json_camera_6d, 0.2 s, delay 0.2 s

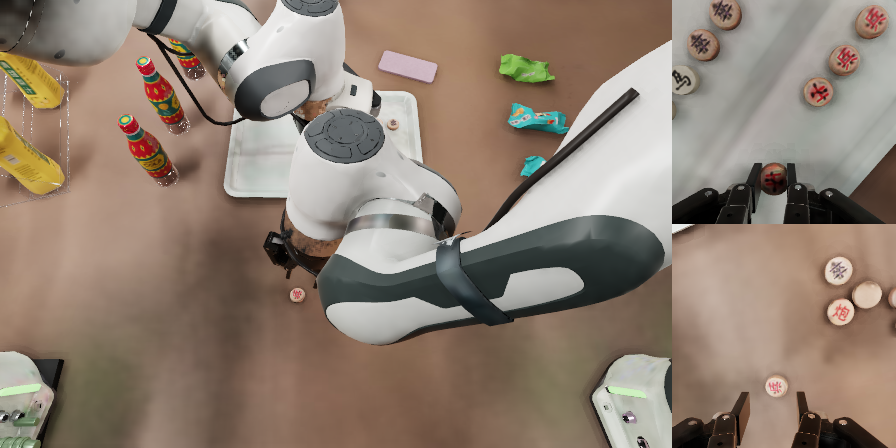R -53 86 644, -18 48 86, 94 34 1, 42. L -30 -125 783, 0 42 91, 62 71 -33, 24. Camera 700, 2 -41 -91
{"right": {"position": [-0.053, 0.086, 0.644], "rotation": [0.287, -0.809, 0.513, 0.940, 0.340, 0.009], "gripper": 0.042}, "left": {"position": [-0.030, -0.125, 0.783], "rotation": [0.788, -0.560, 0.256, 0.615, 0.714, -0.333], "gripper": 0.024}}

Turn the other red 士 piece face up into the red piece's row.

{"right": {"position": [-0.065, 0.109, 0.665], "rotation": [0.094, -0.893, 0.441, 0.994, 0.112, 0.014], "gripper": 0.041}, "left": {"position": [-0.025, -0.129, 0.802], "rotation": [1.000, -0.004, 0.023, 0.013, 0.912, -0.410], "gripper": 0.000}}
